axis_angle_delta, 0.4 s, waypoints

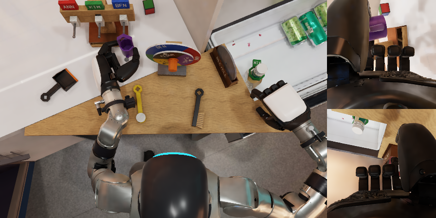R 244 -257 78, 16 57 -81, 73 48 49, 36, tips -65 74 187, -70 128 192, -56 85 122, -74 95 116, -93 101 109. L 411 139 114, 87 -48 -2, -48 -87 1, 41, tips -25 -64 198, -26 -127 203, -29 -83 134, -49 -87 131, -70 -93 128. Camera 81 27 878, 18 0 -98, -1 -100 0

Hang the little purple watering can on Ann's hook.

right position: 0.0 0.0 -0.1; gripper: 3.6; thumb: 0.0 0.0 0.0; index: 0.0 -0.1 -0.1
left position: -2.3 0.1 0.4; rotation: -0.38 -0.75 0.54 0.7; gripper: 2.7
